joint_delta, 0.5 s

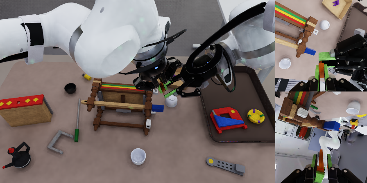R joints 21 2 -14 -119 63 85 34, 426 -126 233, -41 85 -34, -80 -51 -32, 26. L joints -49 2 -2 -103 -3 125 -74, 412 -110 270, 17 -29 -94, 41 -85 34, 12. Camera 12 -52 743, 63 2 -78, 3 -100 0

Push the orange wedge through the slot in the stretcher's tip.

R475512481547481449511502 L501497501498498498500488
